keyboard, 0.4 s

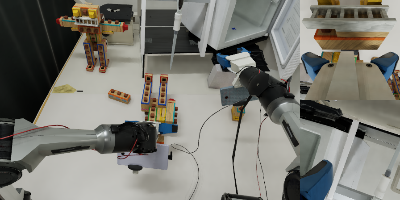R 301 429 600, 8 39 92, -95 32 -5, 53. L 34 618 415, 11 83 55, -99 6 11, 29. Camera 705, 4 75 66, 100 -5 0

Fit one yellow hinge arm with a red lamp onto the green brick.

R> d32 f28 s12 k6 e4 j2 L> a1 f7 s3 i3 x29
